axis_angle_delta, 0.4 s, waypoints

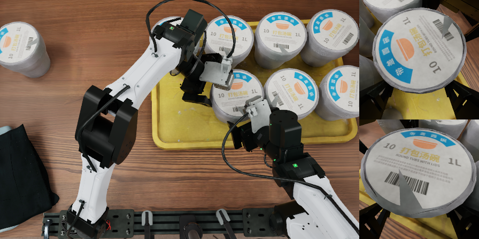R 274 -159 100, 70 32 -63, 42 -91 1, 93. L 352 -75 119, -20 -58 -79, -93 37 -3, 94. Camera 19 16 897, 30 1 -95, -1 -100 -1

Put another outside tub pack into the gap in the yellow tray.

right position: -1.3 -0.4 -0.7; rotation: -0.23 0.06 0.97 1.9; gripper: 9.3
left position: 0.5 1.1 -2.0; rotation: 0.28 0.92 -0.29 2.3; gripper: 9.3
